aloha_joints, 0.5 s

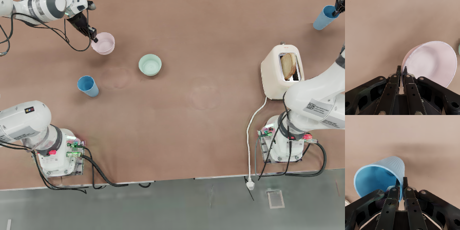R joints -27 32 -11 -94 16 120 -43, 557 -881 134, -1 16 -99, 1 -99 -16, 4. L joints 19 23 -33 -123 -7 138 25, 516 361 94, -16 -27 -95, -48 -82 32, 3. Camera -220 -9 1079, 29 -1 -96, -6 -100 -1
[0.337, 0.409, -0.575, -2.148, -0.120, 2.410, 0.436, 0.04, -0.464, 0.564, -0.185, -1.645, 0.273, 2.098, -0.753, 0.05]

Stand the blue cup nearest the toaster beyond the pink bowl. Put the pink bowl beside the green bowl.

[0.217, 0.359, -0.617, -2.184, -0.133, 2.452, 0.265, 0.00, -0.464, 0.564, -0.185, -1.645, 0.273, 2.098, -0.753, 0.00]
